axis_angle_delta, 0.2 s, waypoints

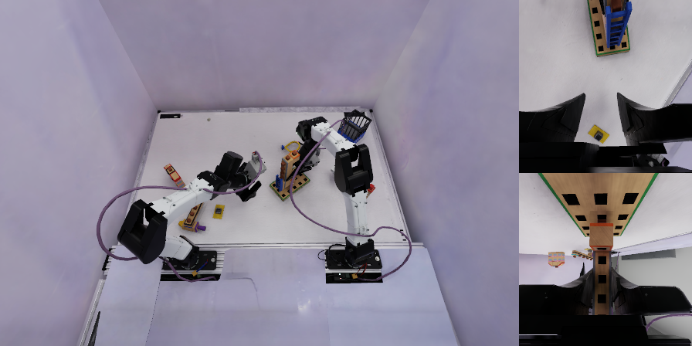R 313 -68 101, -38 45 -81, -79 -61 3, 31. L 258 77 99, 34 -61 -72, -87 -49 1, 62. Camera -178 27 953, 51 1 -86, 0 -100 -2

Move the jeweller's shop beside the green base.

right position: 0.0 -0.1 -1.0; rotation: -0.49 0.87 0.02 0.5; gripper: 0.0
left position: 0.0 0.1 0.0; rotation: 0.55 -0.48 -0.69 0.2; gripper: 6.2
